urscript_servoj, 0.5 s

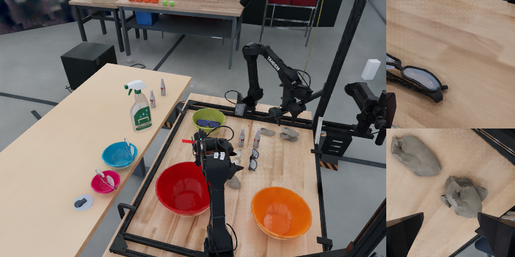R joints 58 74 46 -49 6 24, -196 -318 100, -13 20 -97, -83 -55 -1, 79. L joints 23 116 71 -28 64 72, 5 37 111, -79 -45 -42, -50 87 -1, 79. Camera -33 887 981, 21 -74 -64, -96 -27 0
servoj([1.0144, 1.2888, 0.7960, -0.8587, 0.1062, 0.4199]) # right
rq_move(4) # right
servoj([0.3944, 2.0161, 1.2356, -0.4896, 1.1236, 1.2649]) # left
rq_move(2) # left

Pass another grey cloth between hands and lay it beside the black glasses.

servoj([1.0468, 1.3205, 0.7514, -0.7837, 0.1137, 0.4503]) # right
rq_move(0) # right
rq_move(1) # left
